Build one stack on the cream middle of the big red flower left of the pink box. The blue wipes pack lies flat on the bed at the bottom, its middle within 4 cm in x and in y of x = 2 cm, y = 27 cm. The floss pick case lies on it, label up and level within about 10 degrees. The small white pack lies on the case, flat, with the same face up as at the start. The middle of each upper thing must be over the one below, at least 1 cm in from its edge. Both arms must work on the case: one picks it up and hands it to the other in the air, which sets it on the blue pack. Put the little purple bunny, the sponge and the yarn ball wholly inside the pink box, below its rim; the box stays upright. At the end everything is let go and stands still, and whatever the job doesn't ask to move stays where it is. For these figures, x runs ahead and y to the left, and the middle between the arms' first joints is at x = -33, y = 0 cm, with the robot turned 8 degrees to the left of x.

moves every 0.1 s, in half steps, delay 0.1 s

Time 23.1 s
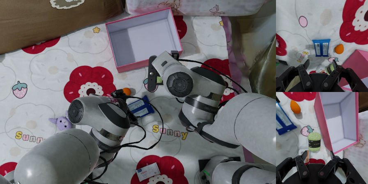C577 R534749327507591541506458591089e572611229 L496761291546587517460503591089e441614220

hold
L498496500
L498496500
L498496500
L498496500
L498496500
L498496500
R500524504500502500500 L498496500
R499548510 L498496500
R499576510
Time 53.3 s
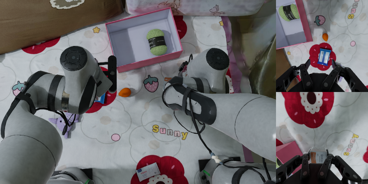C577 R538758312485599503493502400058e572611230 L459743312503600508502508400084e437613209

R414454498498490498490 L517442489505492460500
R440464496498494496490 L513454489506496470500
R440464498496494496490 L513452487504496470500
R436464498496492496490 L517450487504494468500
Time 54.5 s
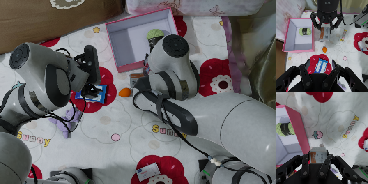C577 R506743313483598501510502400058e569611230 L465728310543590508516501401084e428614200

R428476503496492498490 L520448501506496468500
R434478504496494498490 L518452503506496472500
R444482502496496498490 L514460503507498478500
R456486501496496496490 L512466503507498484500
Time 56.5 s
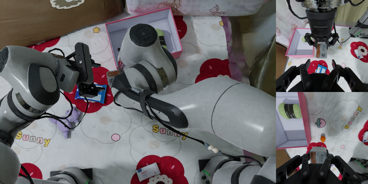C577 R486735314483598497519501402058e568613239 L468721310557582510518499402084e425615196

R504502502
R504502502
hold
hold
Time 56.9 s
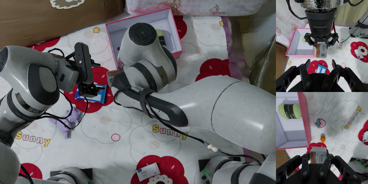C577 R486736314483599497518500402058e568613239 L468721310557582510519499402084e425615196

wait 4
L518524507502502502500
L533546510
L547570513
L555586512
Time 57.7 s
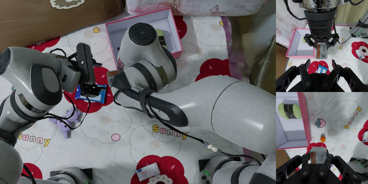C577 R486736314483599497518500402058e568613239 L470722311557581512518501402084e426615198

L545576511
L531560510
L517538509
L511518511
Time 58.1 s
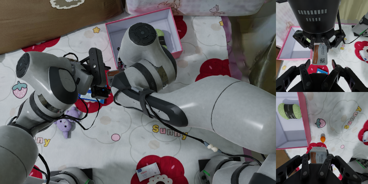C577 R486736314483599497518500402058e568613239 L476733311556582511518500402084e427613206

L511508513
L511504513
L511504511
L511506511
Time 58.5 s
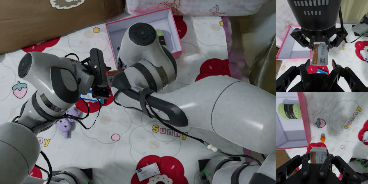C577 R486736314483599497518500402058e568613239 L476734311556582511518500402084e428613208

L511506509500502500491
L509506509498502500491
L505504508498502500481
L502504506498500500489
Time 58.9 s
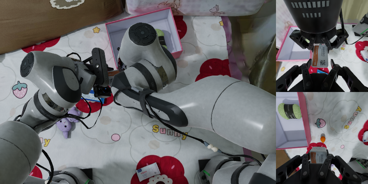C577 R486736314483599497518500402058e568613239 L477734312556582510517500401075e428613209

L498502504500500500481
L498498500500500500490
L498496498500500500473
L498496498500500500479
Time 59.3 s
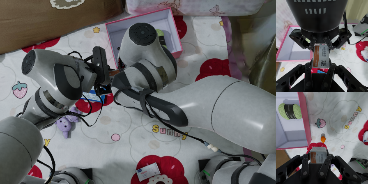C577 R486736315483599497518500402058e568613240 L478735313556582510517500401059e428613211

R500500498500500500522 L498496498500500500479
R500500498500500500522 L500496498500500500480
R518476501500500500522 L472502494
R536452504500500500513 L445508490
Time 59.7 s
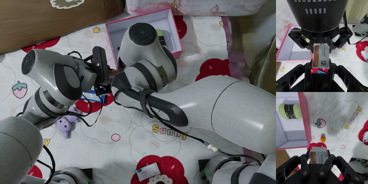C577 R486736315483599497518500402073e568613239 L477735313556582510517500401059e428613211

R534452504 L449508489
R530476498504496500500 L437526480
R521506491508492499500 L431540475500502502490
R517530483508490499500 L432546473
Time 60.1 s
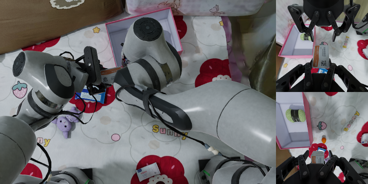C577 R490730316484599499520502402080e569612234 L470736314557581512519501402059e427613211

R507562480512486497509 L427556475
R495582482516484495509 L429564481
R487590481518482493509 L435564486
R477600478514484495500 L437566488
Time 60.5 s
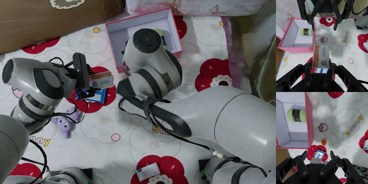C577 R492736315487599505528508404089e568612234 L459743312556582512518502402059e426613214

R471600480512486497500 L443564490500500500490
R469594482508488499500 L448558493
R471582484506492500500 L458548495
R475568486504494502500 L466538498
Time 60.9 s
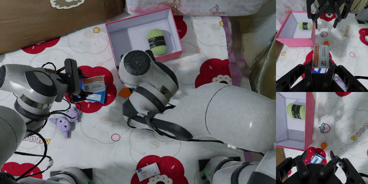C577 R490748313492599513537515408089e567614242 L451752310556582512518502402059e426613221

R479558487502496502500 L472530502
R481548487502496502500 L476524504
R483542487 L480522503
R483536489502498502500 L482520501
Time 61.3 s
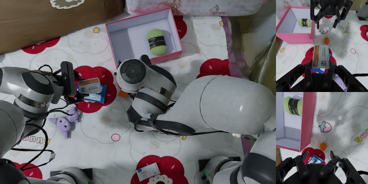C577 R488754312493599515540517410089e566616248 L446756310556582512518502402059e426614225

R483534489 L484518501
R481534489500498504500 L486516501
R481536489500498504500 L486516501
R483532491 L490512499
